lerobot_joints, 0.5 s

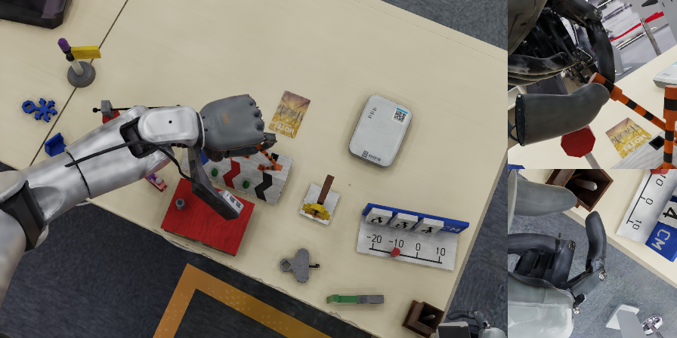R joints 5 -35 29 -101 9 -17 12, 343 -248 109, 9 76 -65, 98 4 18, 12, tips -37 153 33, -10 162 82, -19 121 31, -40 123 35, -59 115 34. L joints -38 25 -51 -68 -51 2 -21, 461 150 124, 35 -23 -91, -58 71 -40, 8, tips 45 -121 79, 40 -140 115, 16 -111 61, -1 -116 67, -23 -112 66. Camera 140 -5 1228, 25 13 -96, 47 -88 0
{"right_j1.pos": 4.6, "right_j2.pos": -35.0, "right_j3.pos": 29.1, "right_j4.pos": -101.0, "right_j5.pos": 9.5, "right_j6.pos": -16.8, "right_j7.pos": 12.1, "right_grip.pos": 20, "right_thumb_x.pos": -37.5, "right_thumb_y.pos": 153.1, "right_thumb_z.pos": 33.4, "right_index_x.pos": -9.8, "right_index_y.pos": 162.0, "right_index_z.pos": 82.4, "right_middle_x.pos": -19.3, "right_middle_y.pos": 120.6, "right_middle_z.pos": 30.7, "right_ring_x.pos": -39.8, "right_ring_y.pos": 123.4, "right_ring_z.pos": 35.3, "right_little_x.pos": -58.9, "right_little_y.pos": 115.4, "right_little_z.pos": 34.4, "left_j1.pos": -38.3, "left_j2.pos": 25.2, "left_j3.pos": -50.5, "left_j4.pos": -68.0, "left_j5.pos": -51.3, "left_j6.pos": 1.7, "left_j7.pos": -20.8, "left_grip.pos": 9, "left_thumb_x.pos": 45.0, "left_thumb_y.pos": -121.4, "left_thumb_z.pos": 78.7, "left_index_x.pos": 39.7, "left_index_y.pos": -140.1, "left_index_z.pos": 115.4, "left_middle_x.pos": 16.2, "left_middle_y.pos": -110.9, "left_middle_z.pos": 60.9, "left_ring_x.pos": -1.3, "left_ring_y.pos": -115.7, "left_ring_z.pos": 67.3, "left_little_x.pos": -22.6, "left_little_y.pos": -112.4, "left_little_z.pos": 66.1}

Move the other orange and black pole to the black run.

{"right_j1.pos": 4.6, "right_j2.pos": -35.0, "right_j3.pos": 29.1, "right_j4.pos": -101.0, "right_j5.pos": 9.5, "right_j6.pos": -16.8, "right_j7.pos": 12.1, "right_grip.pos": 25, "right_thumb_x.pos": -36.9, "right_thumb_y.pos": 153.3, "right_thumb_z.pos": 33.4, "right_index_x.pos": -9.7, "right_index_y.pos": 161.3, "right_index_z.pos": 82.3, "right_middle_x.pos": -19.3, "right_middle_y.pos": 120.6, "right_middle_z.pos": 30.7, "right_ring_x.pos": -39.8, "right_ring_y.pos": 123.4, "right_ring_z.pos": 35.2, "right_little_x.pos": -58.9, "right_little_y.pos": 115.4, "right_little_z.pos": 34.4, "left_j1.pos": -39.1, "left_j2.pos": 25.7, "left_j3.pos": -51.9, "left_j4.pos": -67.6, "left_j5.pos": -50.6, "left_j6.pos": 2.3, "left_j7.pos": -20.4, "left_grip.pos": 0, "left_thumb_x.pos": 45.0, "left_thumb_y.pos": -121.3, "left_thumb_z.pos": 79.1, "left_index_x.pos": 39.7, "left_index_y.pos": -140.0, "left_index_z.pos": 115.3, "left_middle_x.pos": 16.2, "left_middle_y.pos": -110.9, "left_middle_z.pos": 60.9, "left_ring_x.pos": -1.3, "left_ring_y.pos": -115.7, "left_ring_z.pos": 67.3, "left_little_x.pos": -22.6, "left_little_y.pos": -112.4, "left_little_z.pos": 66.1}
